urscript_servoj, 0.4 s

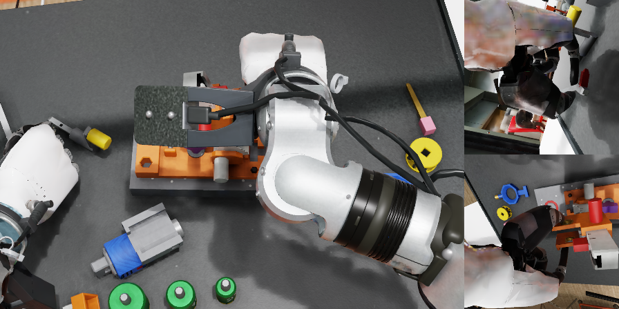R joints -71 -17 56 17 -42 69 52, 409 -25 147, 3 15 -99, 99 -15 1, 43, tips 11 76 185, 0 134 184, -11 82 116, -28 85 117, -46 87 119. L joints -62 49 -101 43 51 7 17, 414 244 24, 48 46 -75, -55 82 16, 8, tips 6 -90 180, -4 -116 177, -16 -83 118, -33 -83 117, -51 -87 118. Camera 94 36 769, 39 -5 -92, -14 -99 0
servoj([-1.2450, -0.2988, 0.9832, 0.3041, -0.7250, 1.1979, 0.9143]) # right
rq_move(141) # right
set_thumb([0.011, 0.076, 0.185]) # right
set_index([0.000, 0.134, 0.184]) # right
set_middle([-0.011, 0.082, 0.116]) # right
set_ring([-0.028, 0.085, 0.117]) # right
set_little([-0.046, 0.087, 0.119]) # right
servoj([-1.0821, 0.8594, -1.7552, 0.7448, 0.8919, 0.1178, 0.2880]) # left
rq_move(234) # left
set_thumb([0.006, -0.090, 0.180]) # left
set_index([-0.004, -0.116, 0.177]) # left
set_middle([-0.016, -0.083, 0.118]) # left
set_ring([-0.033, -0.083, 0.117]) # left
set_little([-0.051, -0.087, 0.118]) # left

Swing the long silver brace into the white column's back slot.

rq_move(126) # right
set_thumb([0.011, 0.077, 0.184]) # right
set_index([0.000, 0.133, 0.184]) # right
servoj([-1.0949, 0.8696, -1.7476, 0.7447, 0.8907, 0.1300, 0.2938]) # left
rq_move(255) # left
